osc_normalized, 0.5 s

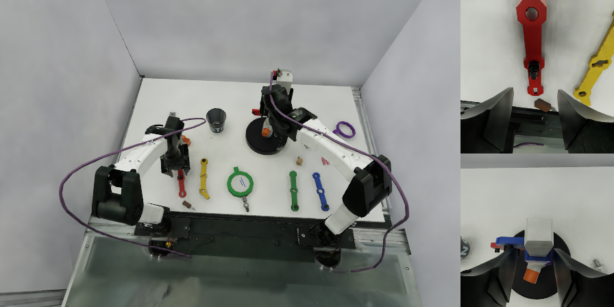R 420 -85 247, 90 -4 -44, -4 -100 2, 45. L 202 267 71, 10 2 -99, 22 -98 0, 52. Camera -159 42 930, 47 3 -88, 6 -100 0

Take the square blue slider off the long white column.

[-0.004, -0.001, -0.001, 0.002, 0.005, -0.001, 1.00, 0.000, 0.000, 0.000, 0.000, 0.000, 0.000, -0.11]
